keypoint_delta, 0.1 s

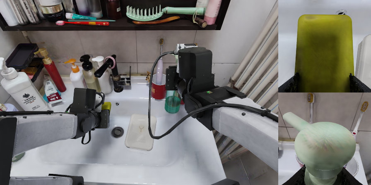R 121 332 424, 2 37 93, 100 -1 -1, 35. L -172 526 381, 3 77 64, 100 -1 -3, 54. Camera 568, -2 71 70, 100 3 0

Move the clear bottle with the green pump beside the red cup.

R545497489448494482434493509 L471461520532490489548492520
